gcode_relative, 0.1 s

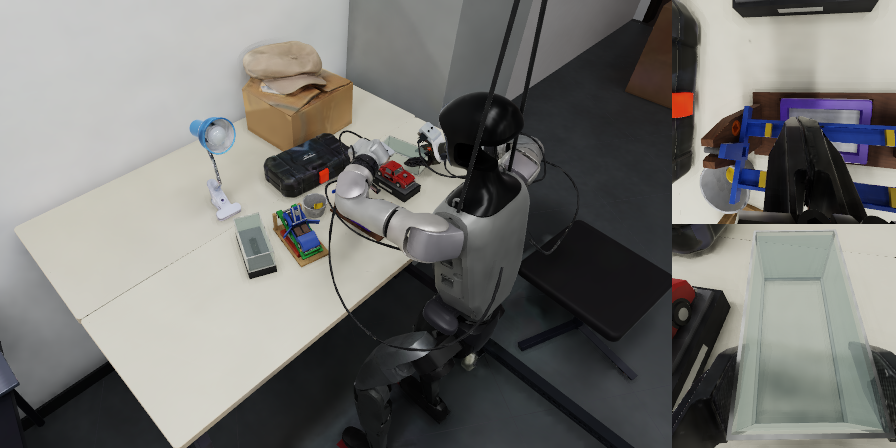R 380 -306 35, 82 15 -54, 19 -98 1, 68. L 344 -53 96, 21 -37 -91, -98 -3 -21, 0. Camera -321 718 961, 50 -50 -71, -70 -71 0

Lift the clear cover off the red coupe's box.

T1 G91 G1 X0.6 Y0.9 Z0.2 A0.3 B0.3 C0.4 S82.2
